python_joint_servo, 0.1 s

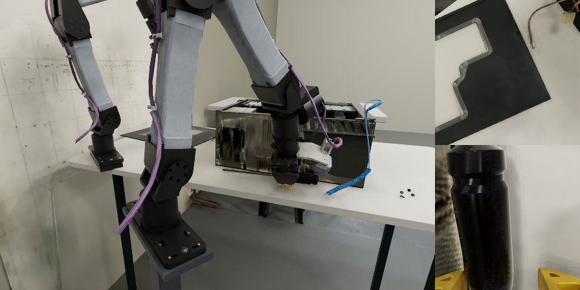R joints -2 99 48 -17 -10 55, 352 -217 22, 38 15 -91, -75 -53 -40, 39. L joints 12 77 99 -84 6 12, 272 272 326, 47 0 -88, -2 -100 -1, 93. Camera -134 -599 289, 54 78 -30, 82 -57 0
right.servo_j([-0.042, 1.730, 0.841, -0.300, -0.170, 0.962])
right.gripper.move(0.039)
left.servo_j([0.211, 1.341, 1.723, -1.472, 0.101, 0.210])
left.gripper.move(0.093)

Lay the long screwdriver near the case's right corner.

right.servo_j([-0.038, 1.788, 0.881, -0.289, -0.155, 0.968])
